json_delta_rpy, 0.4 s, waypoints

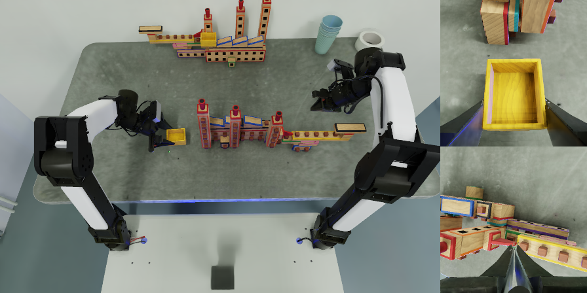R 343 -285 194, 22 46 -86, 14 -89 -44, 0. L 334 170 56, 4 -69 -72, -100 -8 2, 52. Camera -125 -9 823, 48 1 -88, -1 -100 -1

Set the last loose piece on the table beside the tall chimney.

{"right": {"position": {"x": 0.1, "y": 0.0, "z": -0.1}, "rotation": {"roll": 0.0, "pitch": -0.1, "yaw": -0.1}}, "left": {"position": {"x": -11.4, "y": -5.4, "z": -1.8}, "rotation": {"roll": -1.5, "pitch": -1.2, "yaw": -3.3}, "grip": 0.12}}
